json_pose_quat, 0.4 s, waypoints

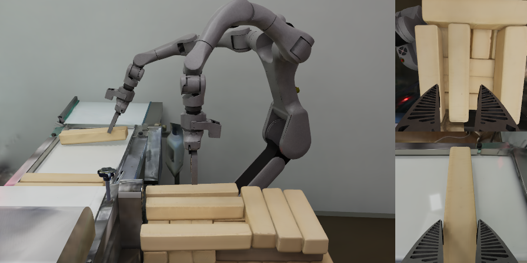R 640 -553 89, 39 -15 -91, -35 -94 1, 77. L 492 339 187, 0 0 -100, 30 96 0, 90. Camera 977 1682 876, -33 -88 -34, -94 35 0
{"right": {"position": [0.640, -0.553, 0.089], "rotation": [0.041, 0.961, -0.174, 0.210], "gripper": 0.077}, "left": {"position": [0.492, 0.339, 0.187], "rotation": [0.001, 0.150, 0.989, 0.002], "gripper": 0.090}}

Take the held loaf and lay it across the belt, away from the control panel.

{"right": {"position": [0.650, -0.552, 0.077], "rotation": [0.043, 0.954, -0.173, 0.239], "gripper": 0.073}, "left": {"gripper": 0.089}}
